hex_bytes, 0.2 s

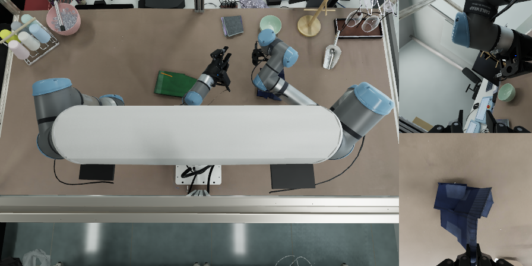R 413 1326 623, 42 91 -5, 11 0 99, 12. L 125 1158 632, 54 8 84, 41 85 -35, 41. Camera 1530, -1 98 20, 100 1 0

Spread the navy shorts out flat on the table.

7E38594B68038107FFFFE800800800800800800868
